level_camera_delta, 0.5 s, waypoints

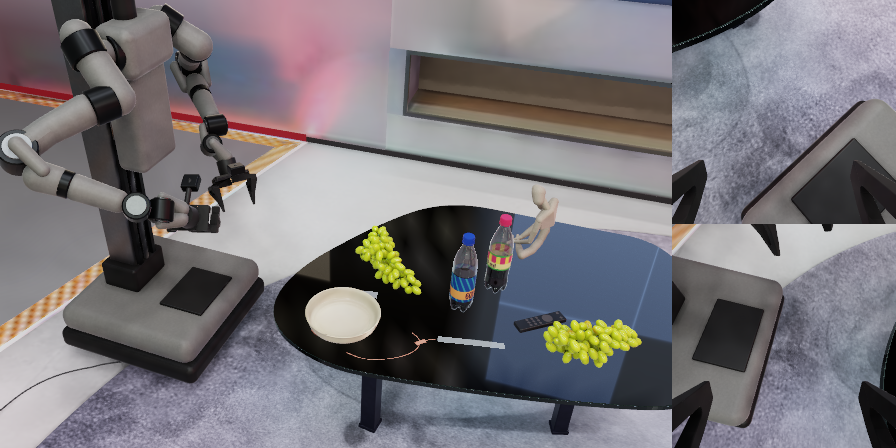R -350 1023 1501, 17 67 72, 99 -8 -15, 89. L -286 1107 1719, 28 78 -57, -90 0 -44, 89. Base. Camera 1247, 0 56 83, 100 0 0

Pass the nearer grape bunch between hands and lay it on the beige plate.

R500500500500500500501 L500500500500500500500 B525503500
